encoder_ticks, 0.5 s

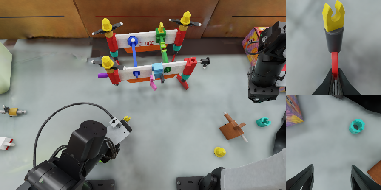R joints -23 102 78 -61 25 84, 288 -398 109, -10 -42 -90, -95 30 -4, 54. L joints -31 34 16 -34 -5 23, 180 107 62, 57 -24 -78, -70 -65 -31, 7. Camera 80 6 553, 43 -1 -90, -3 -100 0
1788,3212,2937,1350,2333,3005,54,1690,2439,2230,1664,1986,2307,7

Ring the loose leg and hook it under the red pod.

1780,3289,2887,1349,2486,3189,55,1690,2439,2230,1664,1986,2307,0
